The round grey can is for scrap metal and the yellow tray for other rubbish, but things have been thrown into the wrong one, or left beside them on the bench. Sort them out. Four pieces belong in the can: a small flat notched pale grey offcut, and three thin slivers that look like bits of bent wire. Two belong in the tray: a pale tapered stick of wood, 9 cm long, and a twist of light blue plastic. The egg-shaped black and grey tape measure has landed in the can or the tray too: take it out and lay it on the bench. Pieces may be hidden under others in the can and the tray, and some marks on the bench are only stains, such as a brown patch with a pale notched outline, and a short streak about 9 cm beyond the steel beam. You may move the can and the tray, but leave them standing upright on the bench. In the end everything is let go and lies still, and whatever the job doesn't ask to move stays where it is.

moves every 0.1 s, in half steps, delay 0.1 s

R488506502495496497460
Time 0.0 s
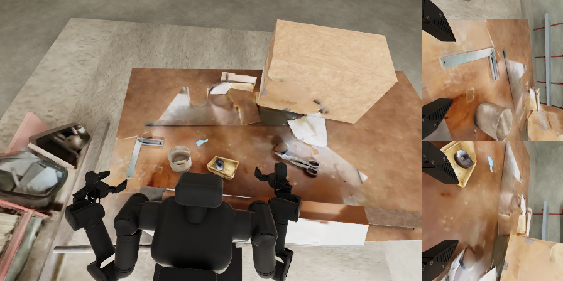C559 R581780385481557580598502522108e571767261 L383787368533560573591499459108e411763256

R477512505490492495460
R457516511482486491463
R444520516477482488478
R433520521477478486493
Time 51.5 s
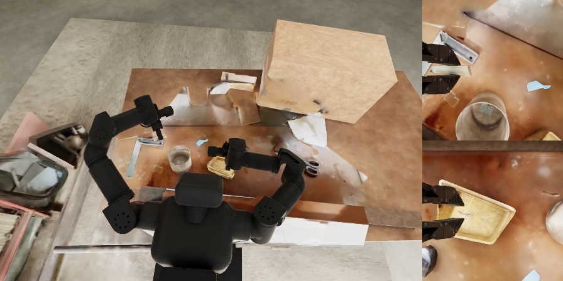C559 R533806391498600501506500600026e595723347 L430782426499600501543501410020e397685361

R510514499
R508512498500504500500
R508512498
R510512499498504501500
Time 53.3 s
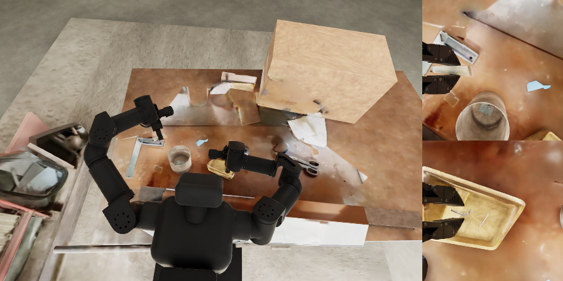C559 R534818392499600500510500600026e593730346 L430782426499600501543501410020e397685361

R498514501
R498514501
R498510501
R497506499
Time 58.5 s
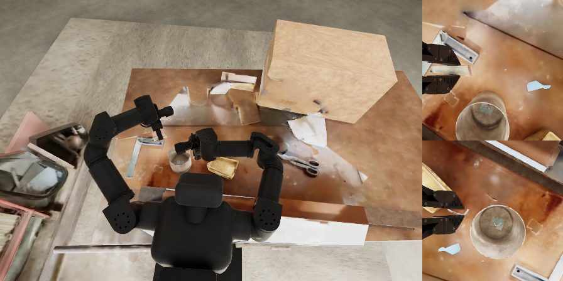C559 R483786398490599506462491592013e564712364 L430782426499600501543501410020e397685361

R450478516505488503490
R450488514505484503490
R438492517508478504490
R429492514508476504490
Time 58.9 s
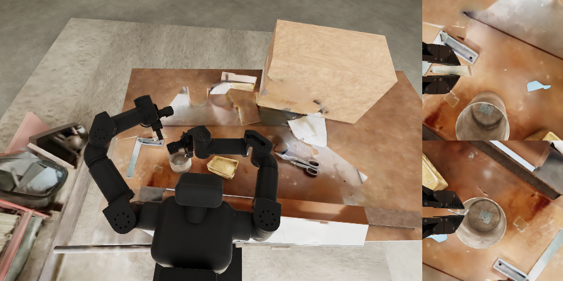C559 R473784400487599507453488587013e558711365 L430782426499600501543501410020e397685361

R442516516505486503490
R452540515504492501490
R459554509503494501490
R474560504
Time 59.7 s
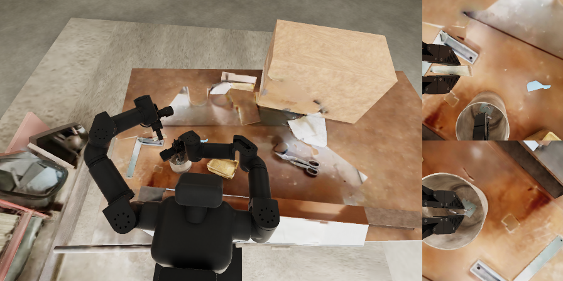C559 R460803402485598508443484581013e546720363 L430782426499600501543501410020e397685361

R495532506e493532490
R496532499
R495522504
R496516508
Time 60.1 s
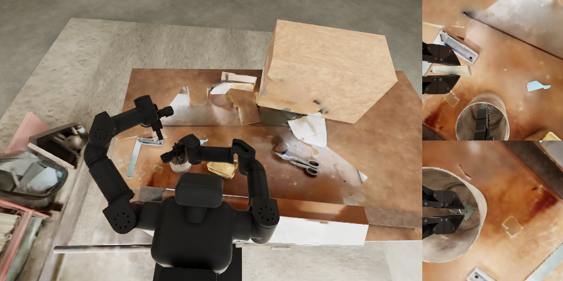C559 R460811402485598508443485581013e545726362 L430782426499600501543501410020e397685361

R498514507
R497510505
R497508505
R495506506
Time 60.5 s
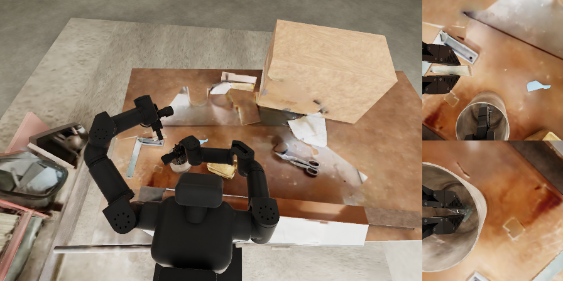C559 R460814402485598508443485581013e545728361 L430782426499600501543501410020e397685361

R495506506
R495506506e496516493
R498500507e496514495
R497496503
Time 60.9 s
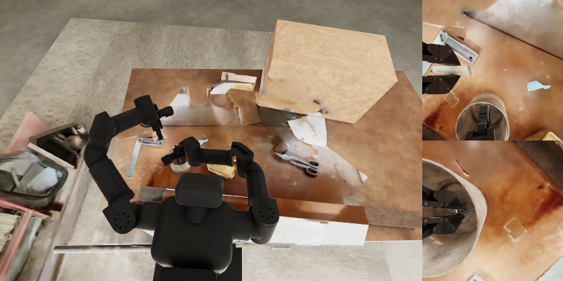C559 R460816402485598508443484581013e545729360 L430782426499600501543501410020e397685361

R496492508
R498494507
R498494507
R497494505
R499496504
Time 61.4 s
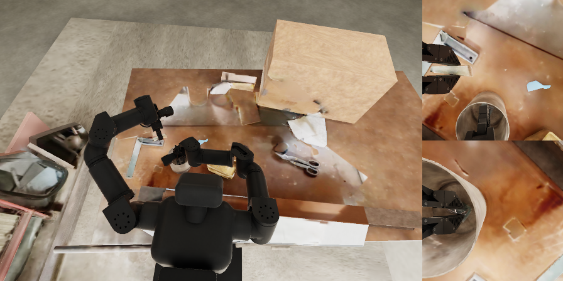C559 R459816402484598508443484581013e544730360 L430782426499600501543501410020e397685361

R499496503
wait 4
R500500500500500500514
R500500500500500500510
R500500500500500500507
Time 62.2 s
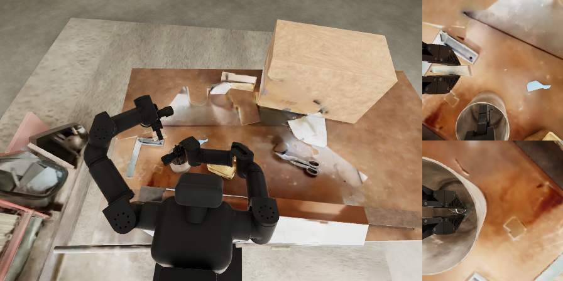C559 R459816402484598509443484581020e544730360 L430782426499600501543501410020e397685361

hold
hold
hold
hold
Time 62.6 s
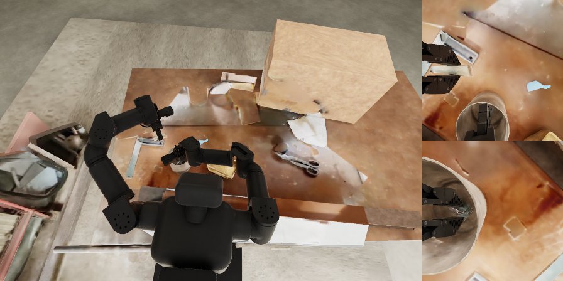C559 R459816402484598509443484581021e545730360 L430782426499600501543501410020e397685361

R500480500
R500462500
R499430503
R503412503
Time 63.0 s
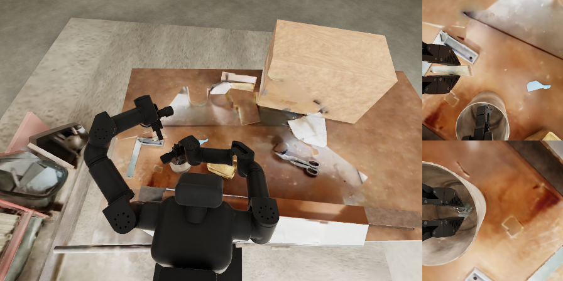C559 R459810402485598508443484581021e545727361 L430782426499600501543501410020e397685361

R504396507
R510392505
R537404505501498497500
R563420505501494497500e561464506
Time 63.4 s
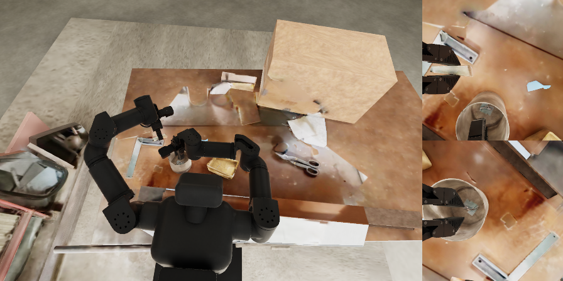C559 R462788401485599508442485580021e551718364 L430782426499600501543501410020e397685361

R578460507499492496500e571484499
R577492505496490495500
R574508502498492492500
R574516502498492494500
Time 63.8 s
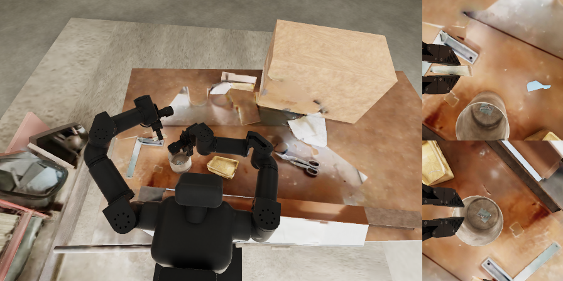C559 R476783402488599506437488577021e563714364 L430782426499600501543501410020e397685361

R573522498498492494500
R573526500496494495500
R573526498496492495500
R575526499496492495500
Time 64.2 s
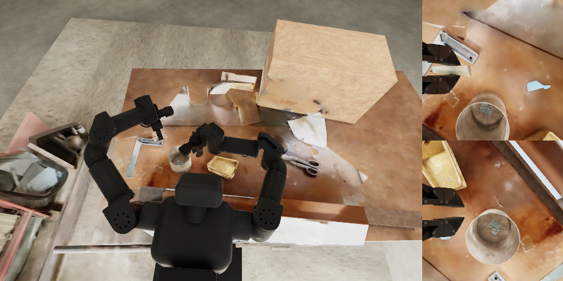C559 R490787402491600504431491572021e573714361 L430782426499600501543501410020e397685361

R575526497498492494500
R573528498498494494500
R575528497496494495500
R573528498496494495500
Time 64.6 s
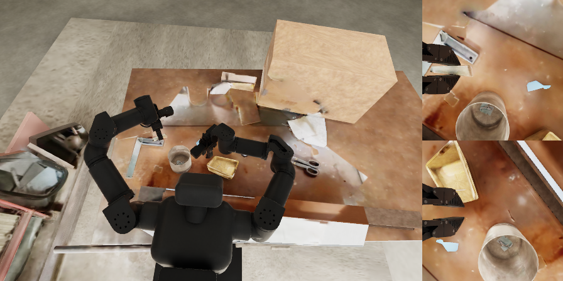C559 R502791402494600503427494569021e582714358 L430782426499600501543501410020e397685361

R571534499496494495500
R566540498496492495500
R563540499496494495500
R542528499
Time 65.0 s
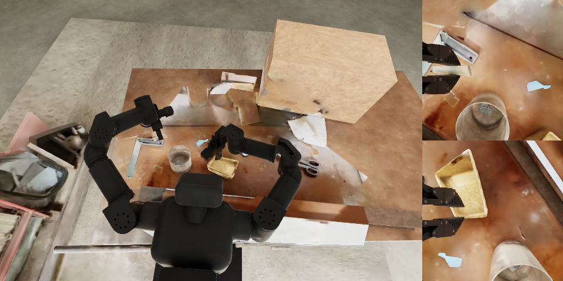C559 R516798402498600500423498563021e589715354 L430782426499600501543501410020e397685361

R527530500499500498500e509520489
R518534498e506522492
R517536495497500499500
R516528497
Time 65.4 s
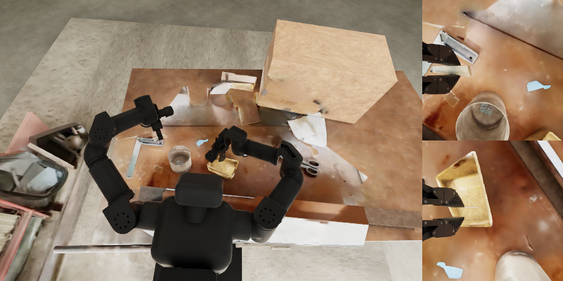C559 R520803402499600500422499563021e591717352 L430782426499600501543501410020e397685361

R514524498
R512520498
R510518499
R510518499497500499500
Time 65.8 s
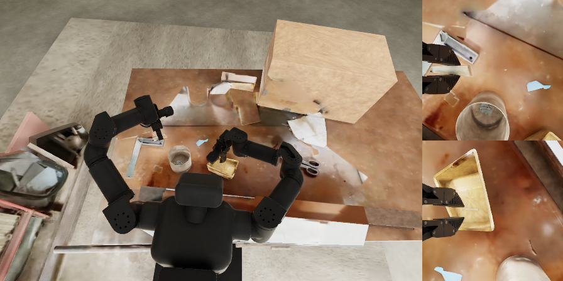C559 R521806402499600500422499563021e591718352 L430782426499600501543501410020e397685361

R511518496
R508516498
R506514498
R504510499
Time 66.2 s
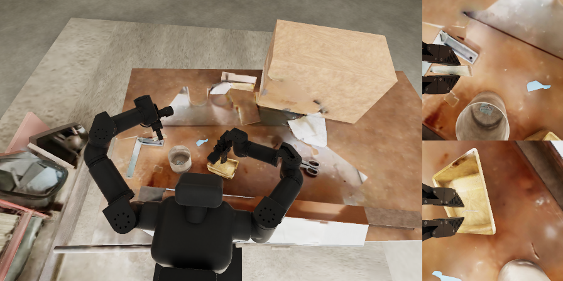C559 R523808402499600499422500563021e591719352 L430782426499600501543501410020e397685361

R503506497
R501504497
R501504497
R501504497
R501504497
R501504497
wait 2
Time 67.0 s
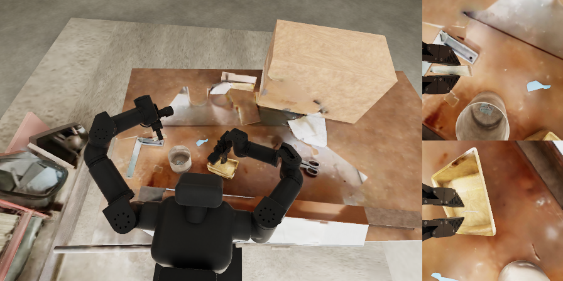C559 R523809402500600499422500563021e591719351 L430782426499600501543501410020e397685361

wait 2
R499510496500492500500
R498522492500486500500
R498532492500490500500
R496532495
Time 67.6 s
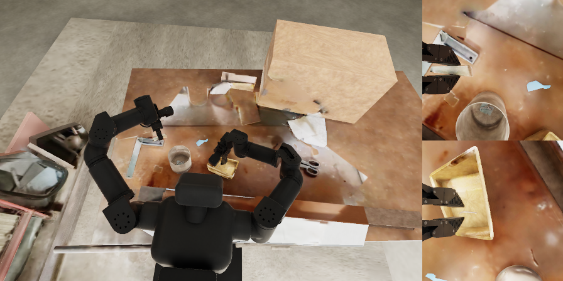C559 R523812401499600499419500558021e591720351 L430782426499600501543501410020e397685361

R496528495
R497524497
R497518497
R497514499
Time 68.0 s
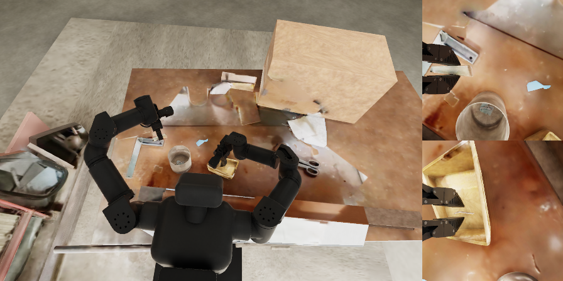C559 R523817400499600499418500558021e590722351 L430782426499600501543501410020e397685361

R496514499
R496514499
R497514497
R497510499500498500500
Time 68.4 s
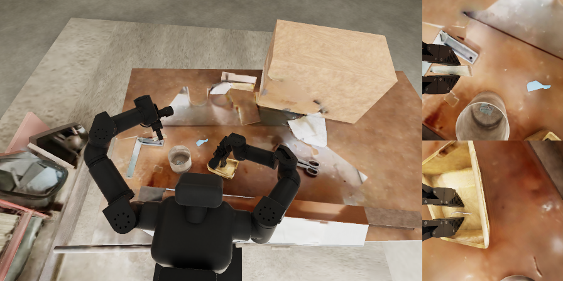C559 R523820400499600499418500558021e589723351 L430782426499600501543501410020e397685361

R497506499
R497504499
R497504499
R497504499
R497504499
R497504499
R497504499
R499504498
R499504498
R499504498
R499504498
R499504498
R499504498
R499502498500498500478
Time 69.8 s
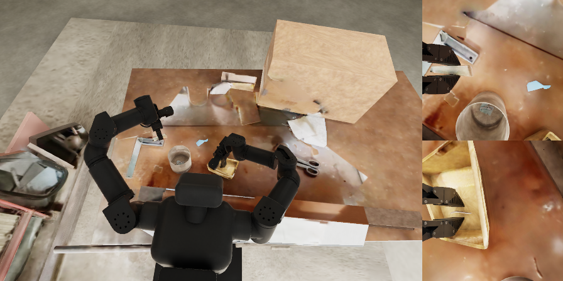C559 R522820400499600499418500557022e589723352 L430782426499600501543501410020e397685361

R499502498500498500478
R499502498500500500485
R499502498500500500495
R499502498500500500495
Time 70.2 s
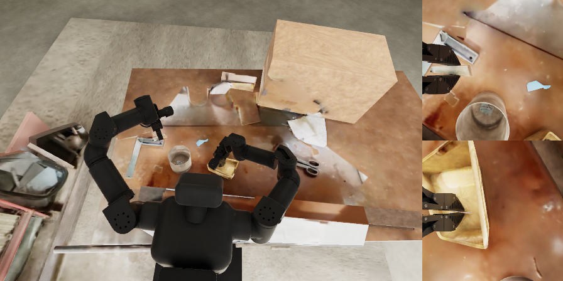C559 R522820401499600500418499557005e589723352 L430782426499600501543501410020e397685361

R499502498499500498495
hold
hold
hold
hold
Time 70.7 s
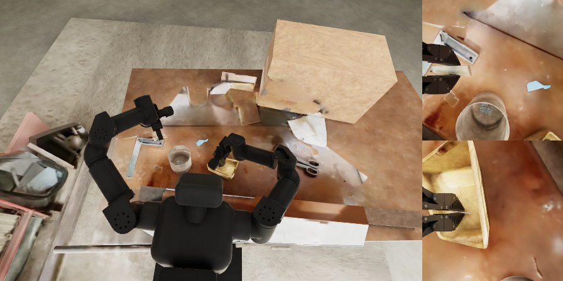C559 R522820401500600500418500557005e589723352 L430782426499600501543501410020e397685361

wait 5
R499482496
R499460496
R486422502
R474394510
R445392513504500505496
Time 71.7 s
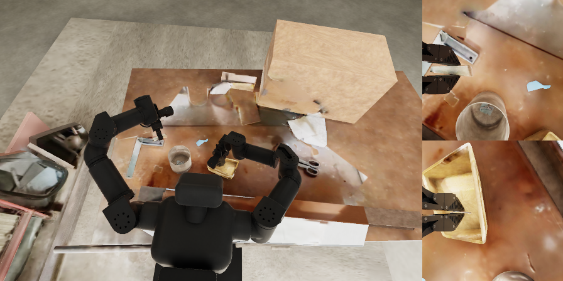C559 R520809399501600498418502557005e589720353 L430782426499600501543501410020e397685361

R428400512507502508496
R420426506506500506496e469494520
R424448505504500505496e462500520
R425464503502500508496
